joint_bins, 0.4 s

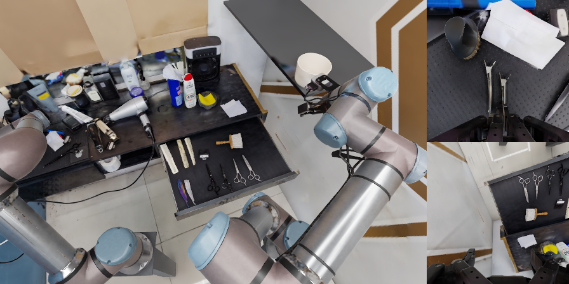R joints 44 -125 111 -95 -70 -41, 379 -372 409, 47 1 -88, 0 100 2, 88. L joints 131 -51 83 -121 -90 -124, 434 859 14, -2 -2 -100, -24 -97 2, 4. Camera -134 -2 1035, 54 -2 -84, -3 -100 1

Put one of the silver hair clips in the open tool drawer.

128 128 128 128 128 128 255 128 121 124 139 128 128 0
